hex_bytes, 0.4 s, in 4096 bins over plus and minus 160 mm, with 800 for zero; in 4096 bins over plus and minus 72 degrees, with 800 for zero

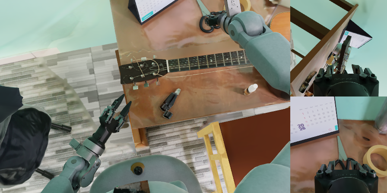R 246 1187 552, -17 83 53, 95 1 30, 43. L -67 1167 222, 54 5 84, -42 -85 33, 50. Camera 1245, 0 98 20, 100 0 0

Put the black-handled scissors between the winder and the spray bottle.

8117FD83F8028007FF9558008008008008008007F5
